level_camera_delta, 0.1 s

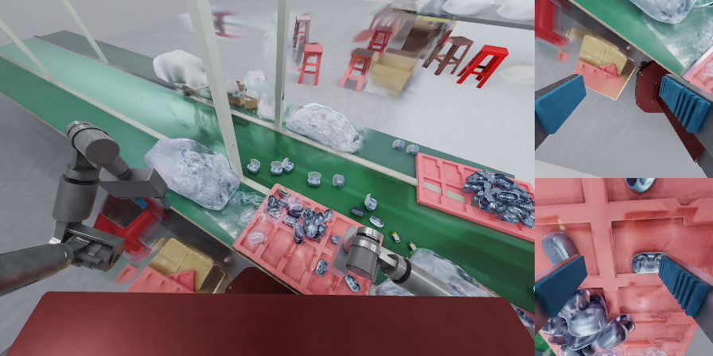R 242 726 154, 3 100 5, -57 6 -82, 72. L -384 548 288, 0 100 -3, 100 0 0, 74. Base. Camera 814, -1 81 59, 100 1 0

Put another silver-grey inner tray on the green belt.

R467509478501498500501 L500500500500500500500 B500500500
